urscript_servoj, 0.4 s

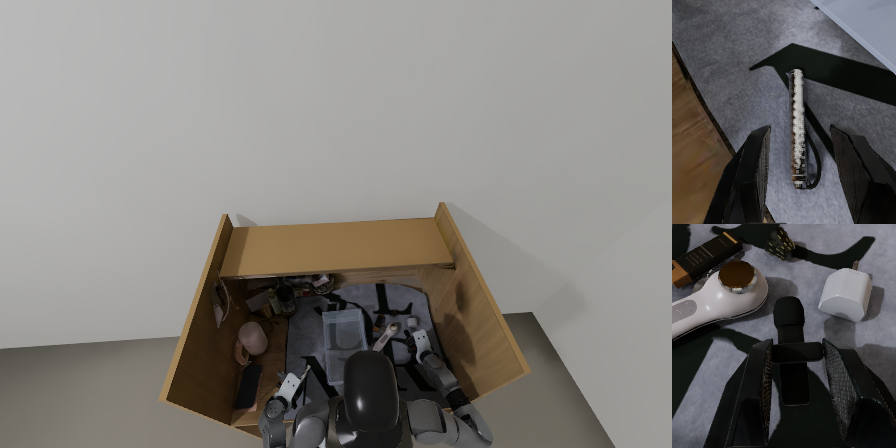R joints 4 -54 7 -19 49 27 -2, 288 -210 56, 79 22 -57, 30 -95 5, 28. L joints 47 22 31 -45 -8 23 -49, 132 218 69, 67 -30 -68, -49 -86 -10, 35. Camera -93 65 1111, 69 2 -72, 1 -100 -2
servoj([0.0654, -0.9361, 0.1240, -0.3291, 0.8476, 0.4708, -0.0385]) # right
rq_move(170) # right
servoj([0.8201, 0.3886, 0.5388, -0.7852, -0.1325, 0.4027, -0.8566]) # left
rq_move(146) # left

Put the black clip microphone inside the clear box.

servoj([0.0791, -0.9405, 0.1234, -0.3386, 0.8541, 0.4686, -0.0300]) # right
rq_move(255) # right
rq_move(145) # left
